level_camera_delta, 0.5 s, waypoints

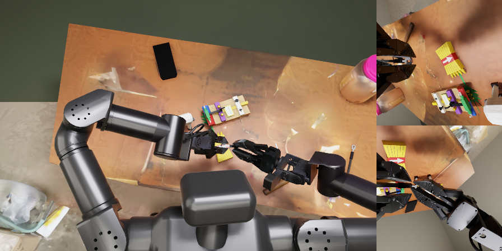R 193 1124 300, -79 39 47, 0 -77 64, 26. L 146 1136 309, 59 79 16, 8 -25 97, 15. Camera 1315, 1 95 32, 100 -1 0

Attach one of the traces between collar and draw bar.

R499509498541496495501 L500500500500500500485
